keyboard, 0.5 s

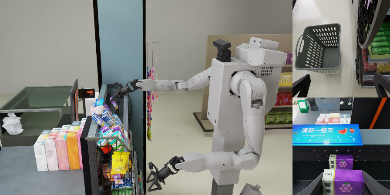R -261 685 1857, -86 51 -7, -8 -1 100, 51. L 15 1007 1249, -77 62 -16, -9 14 99, 89. Base. Camera 846, 0 34 94, 100 0 0

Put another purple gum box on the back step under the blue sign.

R> a28 f37 s4 x11
